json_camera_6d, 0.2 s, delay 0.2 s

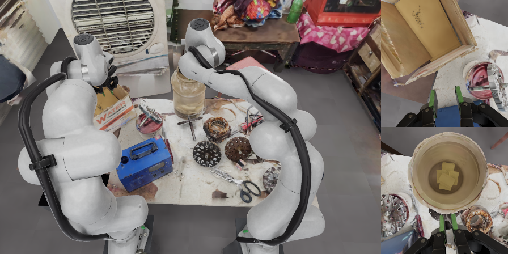R 3 -247 1125, -8 34 94, 97 -18 15, 12. L -401 -166 1102, -9 41 91, 92 -32 23, 34. Camera 1170, 2 -55 -83
{"right": {"position": [0.003, -0.247, 1.125], "rotation": [-0.217, -0.923, 0.317, 0.972, -0.177, 0.152], "gripper": 0.012}, "left": {"position": [-0.401, -0.166, 1.102], "rotation": [-0.384, -0.855, 0.348, 0.919, -0.318, 0.234], "gripper": 0.034}}

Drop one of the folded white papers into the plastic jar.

{"right": {"position": [0.001, -0.280, 1.145], "rotation": [-0.215, -0.940, 0.265, 0.973, -0.181, 0.147], "gripper": 0.000}, "left": {"position": [-0.401, -0.166, 1.102], "rotation": [-0.385, -0.854, 0.349, 0.919, -0.318, 0.235], "gripper": 0.034}}
